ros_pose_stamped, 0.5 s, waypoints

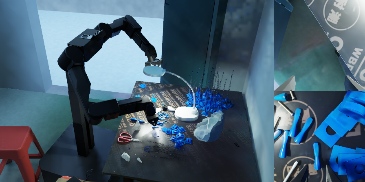R 512 -161 40, 22 14 -96, 55 -84 0, 21. L 338 385 73, 25 -11 -96, -42 -91 0, 60. Camera 880 -1461 1204, -29 77 -56, 94 35 0
right_pose: {position: {x: 0.5123, y: -0.1609, z: 0.0396}, orientation: {x: -0.950, y: -0.283, z: -0.128, w: 0.038}}
right_gripper: {position: 0.0215}
left_pose: {position: {x: 0.3381, y: 0.3854, z: 0.0726}, orientation: {x: 0.967, y: -0.214, z: 0.135, w: 0.028}}
left_gripper: {position: 0.0596}

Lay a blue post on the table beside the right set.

right_pose: {position: {x: 0.5105, y: -0.1586, z: 0.0344}, orientation: {x: -0.945, y: -0.298, z: -0.127, w: 0.040}}
right_gripper: {position: 0.0220}
left_pose: {position: {x: 0.3378, y: 0.3851, z: 0.0726}, orientation: {x: 0.967, y: -0.214, z: 0.135, w: 0.028}}
left_gripper: {position: 0.0602}
